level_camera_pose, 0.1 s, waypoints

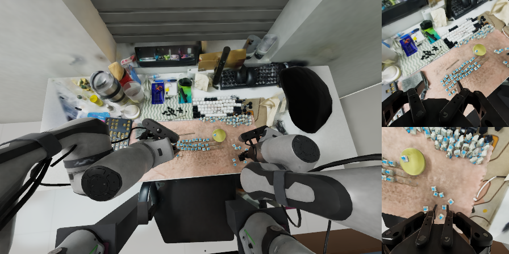R 294 680 16, 0 100 -1, 94 1 33, 28. L -80 592 73, 22 91 34, 86 -1 -52, 88. Camera 714, 4 98 21, 100 -4 0
R573670254500600499594501533028 L480648268522591534586499448088

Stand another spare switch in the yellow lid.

R576670252499600500594501535027 L480648268522591535585499447088
